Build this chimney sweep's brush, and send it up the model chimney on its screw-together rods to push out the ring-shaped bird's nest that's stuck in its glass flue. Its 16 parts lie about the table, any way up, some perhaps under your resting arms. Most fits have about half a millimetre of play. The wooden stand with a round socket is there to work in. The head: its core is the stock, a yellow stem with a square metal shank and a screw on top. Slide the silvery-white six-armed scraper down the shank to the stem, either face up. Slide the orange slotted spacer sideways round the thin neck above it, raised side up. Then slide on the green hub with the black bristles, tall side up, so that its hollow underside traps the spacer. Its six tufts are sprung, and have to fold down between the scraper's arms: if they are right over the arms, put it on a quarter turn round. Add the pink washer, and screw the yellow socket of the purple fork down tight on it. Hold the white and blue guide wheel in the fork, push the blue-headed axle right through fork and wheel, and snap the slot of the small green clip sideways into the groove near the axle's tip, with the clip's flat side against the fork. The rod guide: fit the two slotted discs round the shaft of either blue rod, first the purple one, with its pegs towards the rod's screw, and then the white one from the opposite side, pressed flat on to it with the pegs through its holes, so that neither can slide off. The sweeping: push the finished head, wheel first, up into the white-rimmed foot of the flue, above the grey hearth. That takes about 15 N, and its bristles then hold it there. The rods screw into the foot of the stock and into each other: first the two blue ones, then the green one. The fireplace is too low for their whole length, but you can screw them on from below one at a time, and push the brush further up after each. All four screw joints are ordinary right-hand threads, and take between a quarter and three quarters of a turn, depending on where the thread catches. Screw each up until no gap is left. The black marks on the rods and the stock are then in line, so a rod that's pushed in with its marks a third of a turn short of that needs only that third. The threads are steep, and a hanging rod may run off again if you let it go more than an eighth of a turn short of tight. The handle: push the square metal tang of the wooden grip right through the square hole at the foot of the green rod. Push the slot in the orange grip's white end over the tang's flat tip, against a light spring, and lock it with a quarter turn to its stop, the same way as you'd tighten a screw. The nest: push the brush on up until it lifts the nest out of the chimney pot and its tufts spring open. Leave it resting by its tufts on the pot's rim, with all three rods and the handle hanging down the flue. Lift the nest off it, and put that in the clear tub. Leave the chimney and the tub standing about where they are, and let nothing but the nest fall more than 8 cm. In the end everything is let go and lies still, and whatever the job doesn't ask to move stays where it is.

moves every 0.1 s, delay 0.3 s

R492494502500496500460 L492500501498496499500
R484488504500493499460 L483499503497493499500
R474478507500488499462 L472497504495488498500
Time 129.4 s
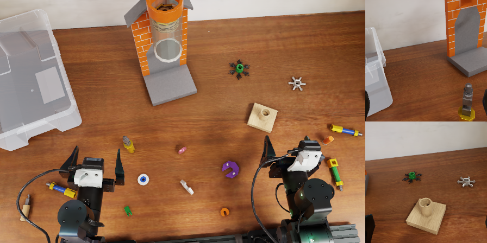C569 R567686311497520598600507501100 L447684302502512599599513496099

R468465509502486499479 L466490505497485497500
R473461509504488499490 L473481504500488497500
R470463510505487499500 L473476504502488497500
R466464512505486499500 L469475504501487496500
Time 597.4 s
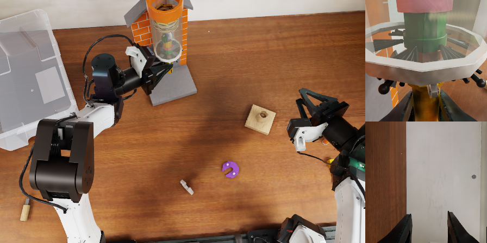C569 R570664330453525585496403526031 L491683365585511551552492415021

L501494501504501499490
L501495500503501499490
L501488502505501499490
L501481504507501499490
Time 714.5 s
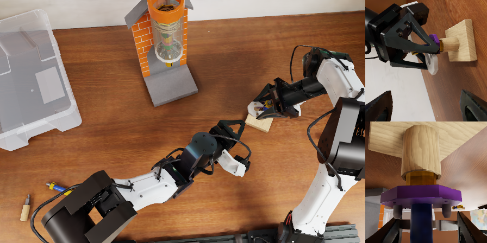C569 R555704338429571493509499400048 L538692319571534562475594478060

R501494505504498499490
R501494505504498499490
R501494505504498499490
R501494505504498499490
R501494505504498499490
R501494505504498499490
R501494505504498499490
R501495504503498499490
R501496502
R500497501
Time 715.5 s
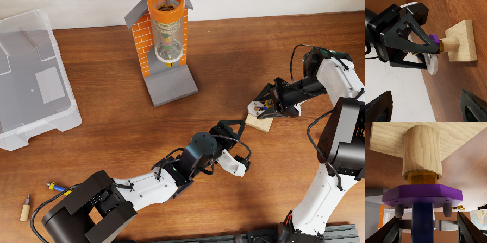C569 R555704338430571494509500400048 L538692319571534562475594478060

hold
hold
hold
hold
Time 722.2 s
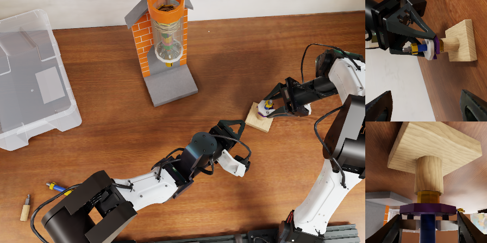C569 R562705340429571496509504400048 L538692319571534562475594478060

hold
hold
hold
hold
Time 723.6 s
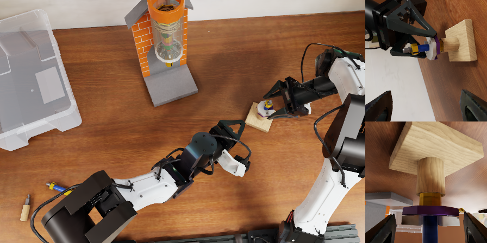C569 R563706340429571496508503400060 L538692319571534562475594478060

R526469497503503499500 L510504507486500486500
R528472496504504499500 L510507508486500487500
R531479490505506498500 L512504510485500486500
R533485483505508498500 L514499512485500483500
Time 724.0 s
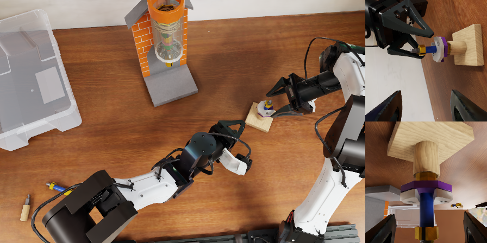C569 R565698339429570494508499400060 L539691320573530562484595473043

R528487480504508498500 L513496512487500485500
R526490475503508498500 L513498512485500484500
R523493473503508498500 L514499513484501482500
R520494474503508498500 L515500514481501480500
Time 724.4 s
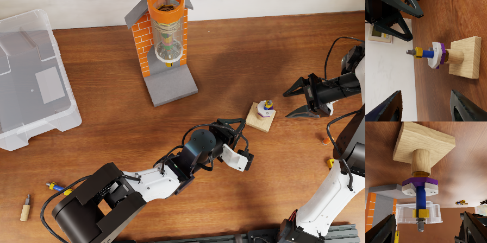C569 R575695337429570500500501400060 L541693322575528559495592462043

R518494478503507498500 L514502514480502479500
R510494485504504498500 L514502513479503479500
R504495491504501498500 L513503513478503479500
R501495495503500498500 L512504512477504480500
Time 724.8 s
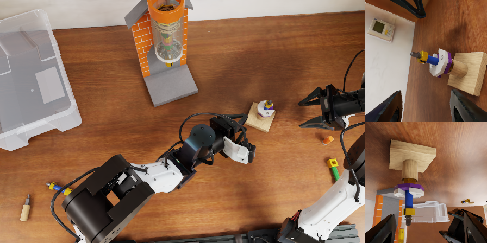C569 R582694329429570507490499400060 L543692325579523557511586450043

R500495496503500498500 L512504512477504480500
R500495496503500498500 L511504512477505481500
R500495496503500498500 L510505511477505481500
R500495496503500498500 L508506510477506481500
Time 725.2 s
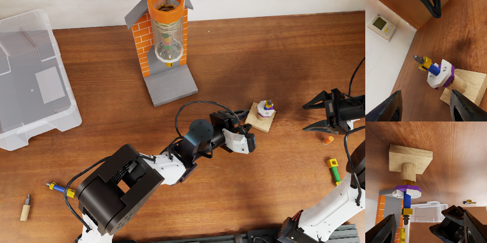C569 R584694327429570509488500401060 L546693328584516552527571435043

R500495496503500498500 L508508510476506482500
R500495496503501498500 L507509510476507483500
R501496497503501499500 L506509510476507483500
R501497498 L506509509476507484500
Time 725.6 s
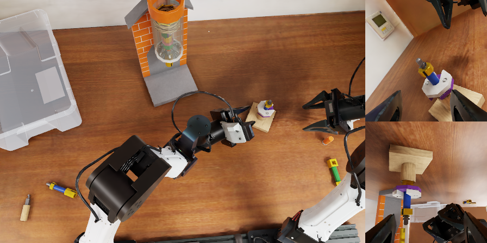C569 R584694327429570509488501401060 L548694331588509547537550421043

R501499498 L505511508476508485500
L507511508478508487500
L508510508480507489500
L506508506486506492500
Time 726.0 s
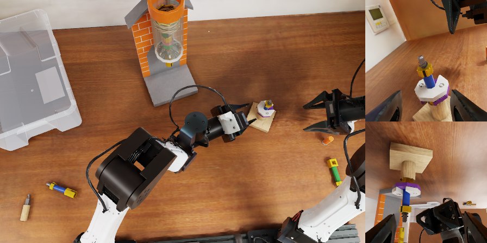C569 R584693327430571510488503401060 L549696333591503542540525412043

L507505506492504495500
L508504507495503497500
L510504508497502498500
L511506508497502499500
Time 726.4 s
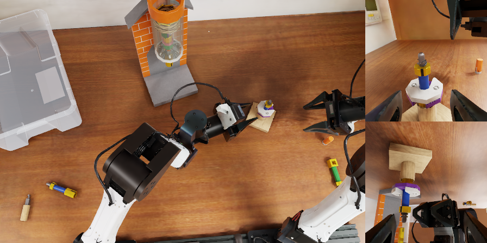C569 R584693326430571510488502401060 L550698334593500537537505407043

L510508506497502500500
L507508505
L505508504
L505508503
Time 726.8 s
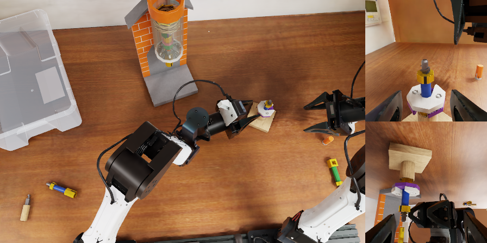C569 R584693326430571511488503401060 L552697336593498536536502407043

L505508503
L504508503
L505508503
L505508503
L504508503
L504508503
L504508503
L504508503
L504508503
L503507502
L502504501
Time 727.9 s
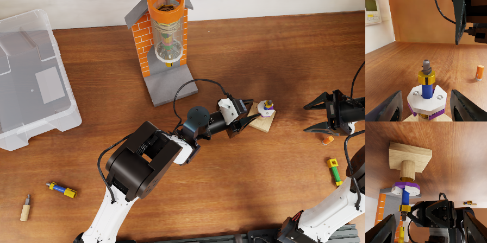C569 R584693326430570511488503401060 L552697337593498536536501407043

hold
hold
hold
L507501502
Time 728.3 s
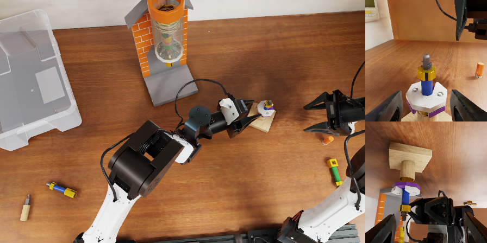C569 R584693326430570511488503401060 L553699337594499535535500406043

L513501504
L511500503
L512500501
L512500502
L512500503500500500500
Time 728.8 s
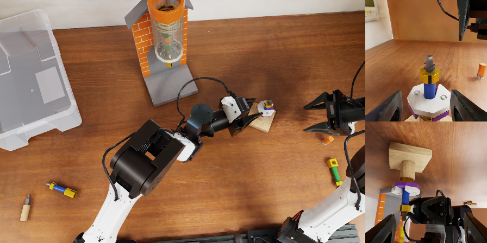C569 R584693326430570511488503401060 L555699339594499535535500406043

L509500502
L508500502
L509500502
L510500502
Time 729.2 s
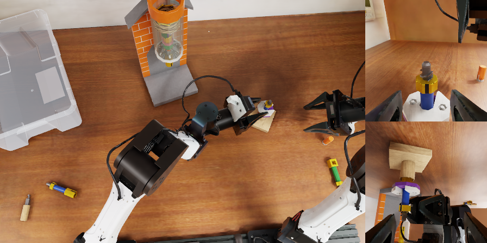C569 R584693326430570511488503401060 L558699339594499533533500406043

L510500501
L507500501
L504501501
L502501501
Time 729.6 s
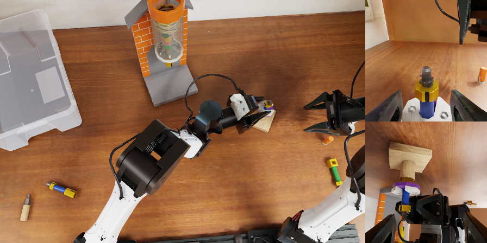C569 R584693326430570511488503401060 L561699340595499532532500405043

L502501501
L502500502
L502500501
L502500501
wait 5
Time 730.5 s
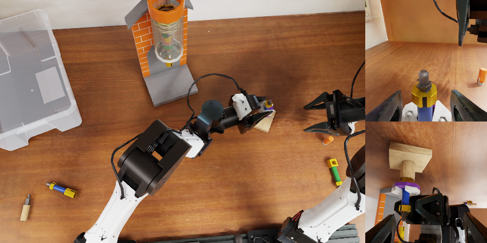C569 R584693326430570511488503401060 L562699340595499532532500405043

hold
hold
hold
hold
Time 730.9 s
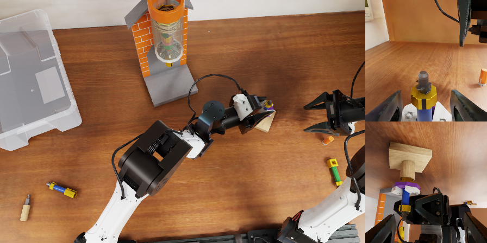C569 R584693326430570511488503401060 L562699340594499533533500406043

L500500500500501501468
L500500500500501501468
L500499500501501500485
L499498499501501500492
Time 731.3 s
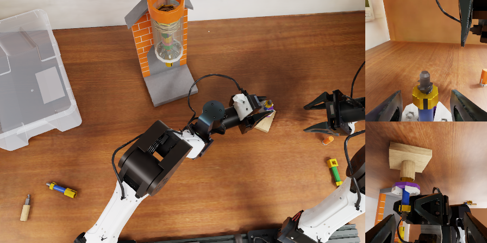C569 R584693326430570511488503401060 L562699340594500534534500406035

L499498499501501500492
L499498499501501500492
L499499500
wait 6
L500494499
L500490499
L500485499
L500481499
L500477499
L499472499
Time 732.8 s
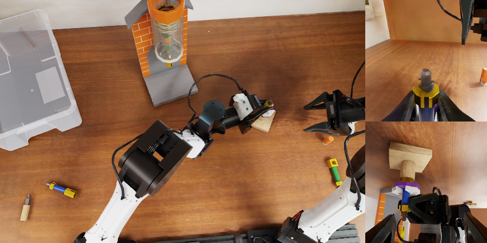C569 R584693326430570511488503401060 L562699340594500534534500406019

L498468499502500498490
L498464498503500497490
L498465498503500497490
L498465498504500496490
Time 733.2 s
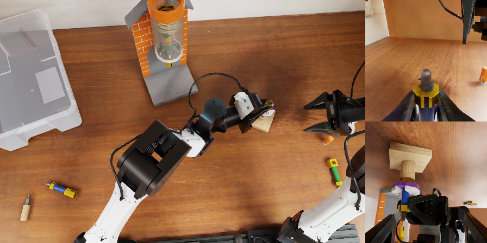C569 R584693326430570511488503401060 L562699341594503534534498406019

L498466499504500496490
L498466499504500496490
L498466498504500496490
L498466498504500496490
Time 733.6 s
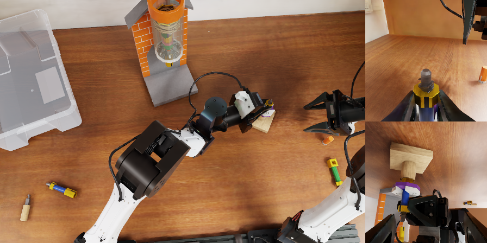C569 R584693326430570511488503401060 L562699341594505534534498406019

L498466499505500496490
L498466499505500496490
L498466498504500496490
L498466498504500496490
L498466498504500496490
L498466499504500496490
L498466499504500496490
L500500500500500500490
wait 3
L500494500
L500490500
L500486500
L500482500
L499482500
L499483499
L499483499
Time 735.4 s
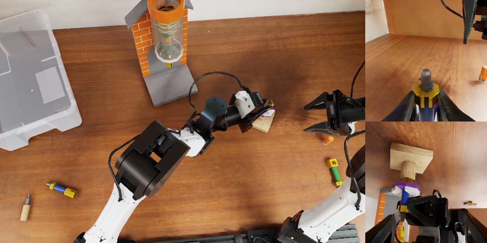C569 R584693326430570511488503401060 L562699341594506534534497406019

L499483499
L499483499
L499483499
L499483499
L499484499
L499484499
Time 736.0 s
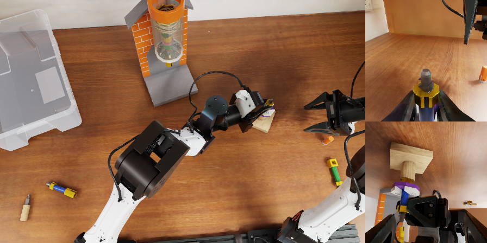C569 R584693326430570511488503401060 L563699341594507533534497406019

L499485499502500498490
L499485499502500498490
L499485499502500498490
L499485499502500498490
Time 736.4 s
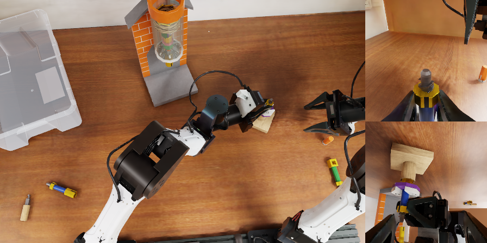C569 R584693326430570511488503401060 L563699341594508533534496406019

L499485499503500498490
L499485499503500498490
L499485499503500498490
L499485499502500497490
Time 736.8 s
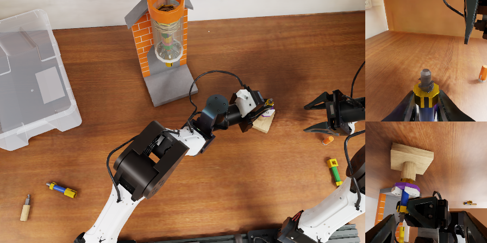C569 R584693326430570511488503401060 L563699341594508533534496406019

L499485499502500497490
L499485499502500498490
L499481499503500498490
L499477499503500497490
L499473499503500497490
L499470499503500497490
L499470499504500497490
L499471499505500496490
L499471499505500495490
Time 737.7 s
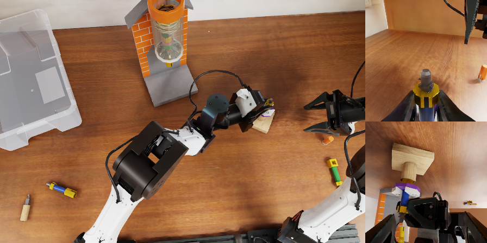C569 R584693326430570511488503401060 L562699341594510533534495406019

L499472499505500495490
L499472499505500495490
L499472499505500495490
L499472499505500495490
L499472499505500495490
L499472499505500495490
L499472499505500495490
L500473500505500496490
L500479500504500497490
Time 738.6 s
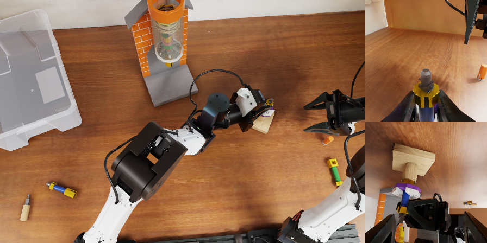C569 R584693326430570511488503401060 L562698341594511533534495406019

L500497501
L501520501497500503490
L501530501495500504490
L500500500500500500490
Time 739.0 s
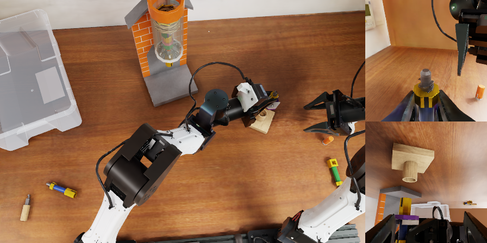C569 R584693326430570511488503401060 L562685340594501534534500406019

hold
L500503500
L501513500
L502522501496500503490
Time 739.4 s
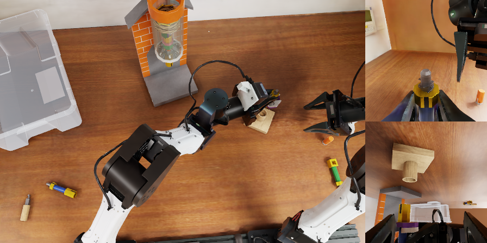C569 R584693326430570511488503401060 L562682340594499534534501406019

L502523501496500503490
L502523501496500503490
L493525505496500503490
L469530515496499503490
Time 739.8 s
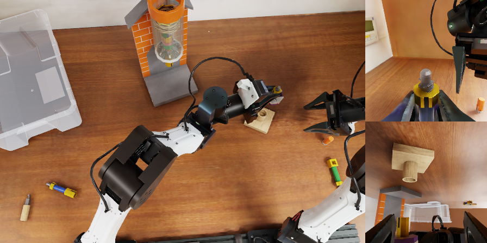C569 R584693326430570511488503401060 L562678340594496534534503406019

L436539525495497504490
L401547532494495505490
L382544526494495504490
L382538508494498502490
L396535490494501502490
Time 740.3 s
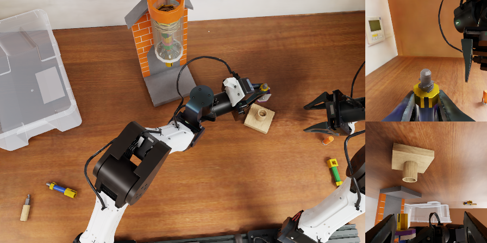C569 R584693326430570511488503401060 L549681345593495536536504407019

L419532479493503502490
L450528477493504502490
L479522482493505501490
L496518487494505501490
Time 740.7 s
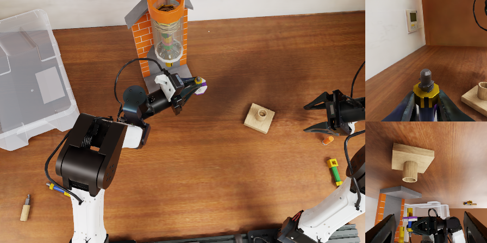C569 R584693326430570511488503401060 L508687351588495546547505412019

L501517491494504501490
L501517493494502501490
L501517495494502501490
L500518495494501501490
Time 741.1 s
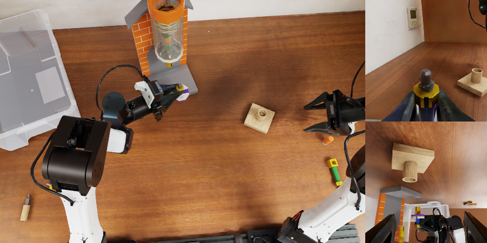C569 R584693326430570511488503401060 L499689348590496544544504410019

L500518496494501501490
L500518496493501501490
L500518496494500501490
L500518496494500501490
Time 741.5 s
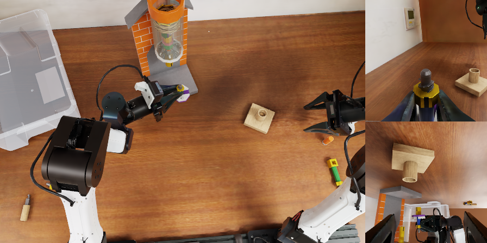C569 R584693326430570511488503401060 L499689347590496543543504410019

L500518497493500501490
L499518497494500501490
L499518497494500501490
L500518497493500501490
L500518497494500501490
L498521502494500501490
L496524507493500501490
L495527511493500501490
L494529516494500501490
L494532514493500501490
L495536512491500501490
L496536511491500501490
L495535513491500501490
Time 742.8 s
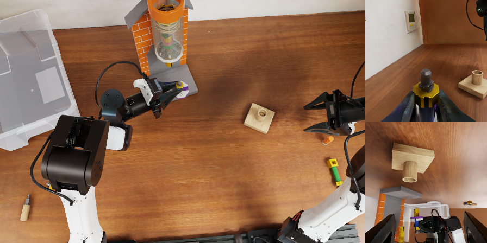C569 R584693326430570511488503401060 L498687349590495542543507410019

L495534510491500501490
L495534510491500501490
L496535510491500501490
L496536511491500501490
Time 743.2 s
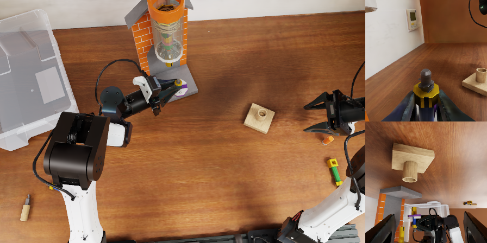C569 R584693326430570511488503401060 L497689352590495542543507410019

L495536510490500501490
L496535508490500501490
L496533506491500501490
L497533504491500501490
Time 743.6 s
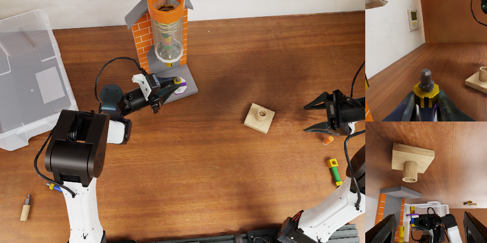C569 R584693326430570511488503401060 L497690354591495542542507410019

L497533504491499501490
L497533504491499501490
L497533504491499501490
L497533504491499501490
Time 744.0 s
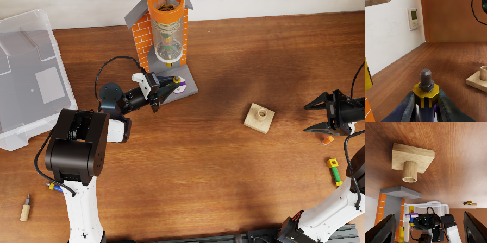C569 R584693326430570511488503401060 L497690354591495542542507410019

L497533504491499501490
L497533504491499501490
L497529504492499501490
L498519503495500500490
L499508502
L500504501
L500504500
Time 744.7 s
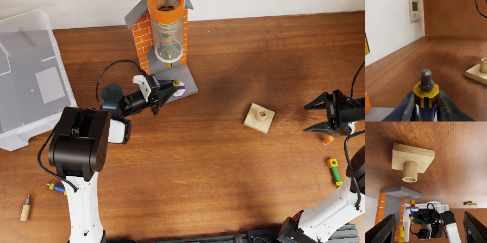C569 R584693326430570511488503401060 L496697355591498542542501409019

L500505500
L500505500
L500505500
L500505500
L500505500
L500504500
hold
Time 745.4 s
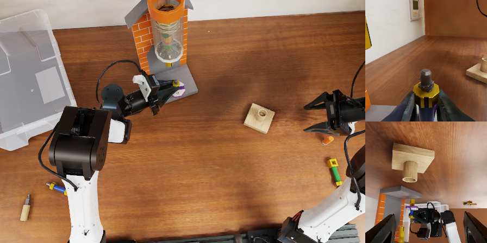C569 R584693326430570511488503401060 L496697355590498543543500410019

hold
hold
L498499504
L497499507
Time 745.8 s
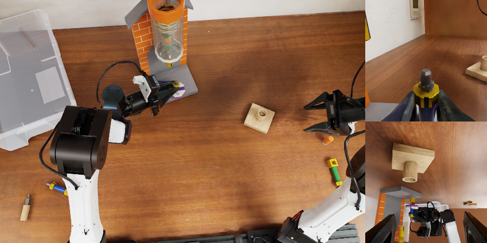C569 R584693326430570511488503401060 L496699355591499542542499409019

L495499510
L495500510
L496501510
L496501510
L496501510498500501490
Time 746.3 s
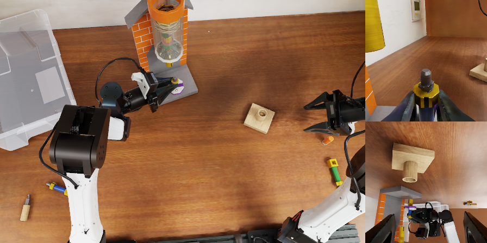C569 R584693326430570511488503401060 L495697358590498543543501410019

L496501509
L497500506
L498500505
L498501506
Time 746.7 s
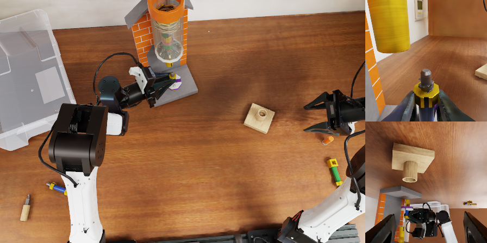C569 R584693326430570511488503401060 L493697362590499543543499410019

L498502506
L498501507
L498501507
L498501506
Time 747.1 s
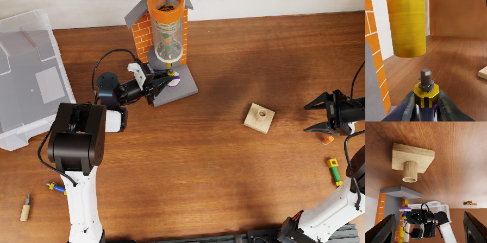C569 R584693326430570511488503401060 L492696364590499543543500410019

L499502503
L500503501
L501503500
L501503500
